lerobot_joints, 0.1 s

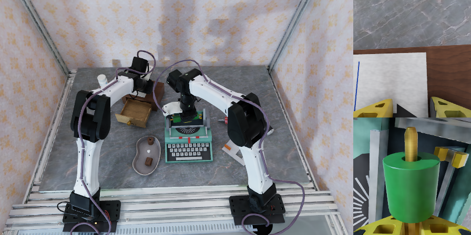R joints 35 125 110 -73 1 -65, 352 -57 96, 2 1 -100, 98 18 3, 9. L joints -16 129 102 -25 -4 2, 550 123 88, 60 -14 -79, -32 -95 -7, 26. Camera -161 14 866, 56 -3 -83, -4 -100 1
{"right_j1.pos": 34.9, "right_j2.pos": 124.9, "right_j3.pos": 109.6, "right_j4.pos": -72.7, "right_j5.pos": 0.6, "right_j6.pos": -65.2, "right_grip.pos": 10, "left_j1.pos": -16.3, "left_j2.pos": 128.5, "left_j3.pos": 101.9, "left_j4.pos": -24.8, "left_j5.pos": -3.6, "left_j6.pos": 2.0, "left_grip.pos": 28}

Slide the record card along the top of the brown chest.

{"right_j1.pos": 34.6, "right_j2.pos": 124.9, "right_j3.pos": 109.6, "right_j4.pos": -72.9, "right_j5.pos": 1.4, "right_j6.pos": -65.3, "right_grip.pos": 0, "left_j1.pos": -15.6, "left_j2.pos": 127.7, "left_j3.pos": 100.5, "left_j4.pos": -27.0, "left_j5.pos": -5.0, "left_j6.pos": 2.0, "left_grip.pos": 27}
